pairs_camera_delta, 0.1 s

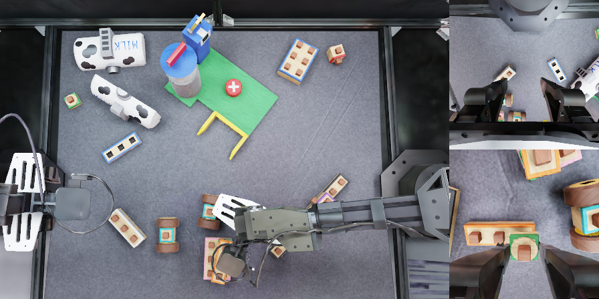R 52 147 780, 0 12 99, -91 -41 5, 30. L -315 90 638, 3 12 99, 1 -99 12, 53. Camera 844, 0 -12 -99

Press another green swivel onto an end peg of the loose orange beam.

R: position x=+2 y=+3 z=+5 rotation rx=+0.0 ry=+0.2 rz=-0.3 grip=-30 | L: position x=+0 y=-1 z=+3 rotation rx=+0.4 ry=-1.1 rz=+0.0 grip=+1
